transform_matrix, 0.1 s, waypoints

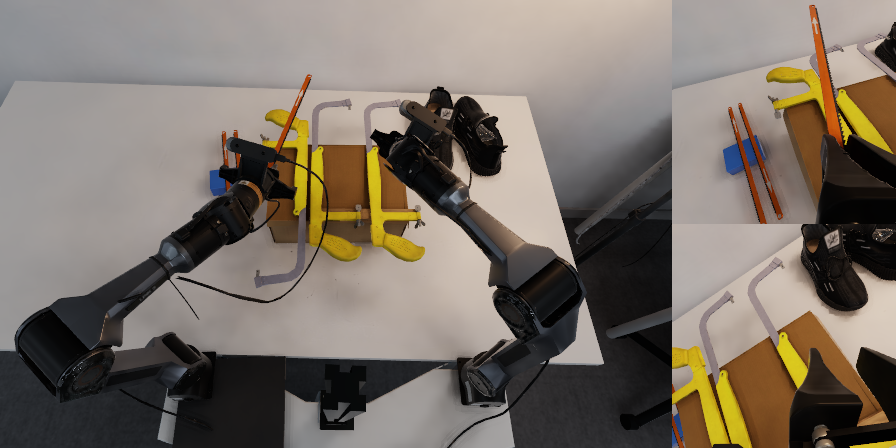R 407 -127 244, 66 -12 -74, -44 -86 -26, 35. L 351 145 246, 82 -13 -56, -24 -96 -13, 12. Camera -105 16 886, 46 -1 -89, 2 -100 2
right matrix: 0.603 -0.443 0.663 0.407 -0.501 -0.858 -0.117 -0.127 0.621 -0.262 -0.739 0.244; gripper: 0.035
left matrix: 0.519 -0.239 0.821 0.351 -0.237 -0.963 -0.130 0.145 0.821 -0.127 -0.556 0.246; gripper: 0.012

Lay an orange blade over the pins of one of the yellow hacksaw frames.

right matrix: 0.606 -0.436 0.665 0.407 -0.499 -0.860 -0.109 -0.127 0.619 -0.266 -0.739 0.244; gripper: 0.034
left matrix: 0.472 -0.282 0.835 0.348 -0.302 -0.942 -0.148 0.088 0.828 -0.183 -0.530 0.248; gripper: 0.000
